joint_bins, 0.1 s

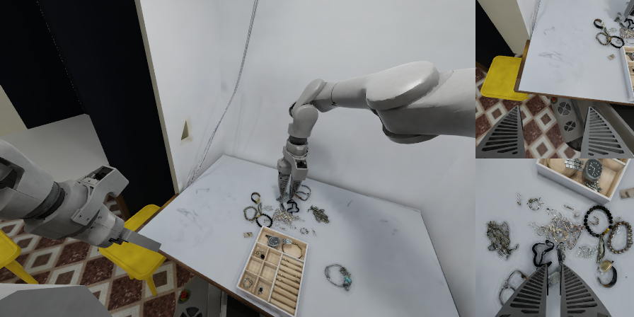R joints 11 -12 -133 -33 -12 69 36, 333 -175 50, 0 0 -100, -1 100 0, 23. L joints 154 75 -73 -143 -132 65 48, 62 274 145, 38 -14 -91, -35 -94 0, 119. Base. Camera -236 23 577, 85 0 -53, 1 -100 2

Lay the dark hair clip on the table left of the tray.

128 128 128 128 128 128 128 51 128 128 128 128 128 128 128 252 128 128 130
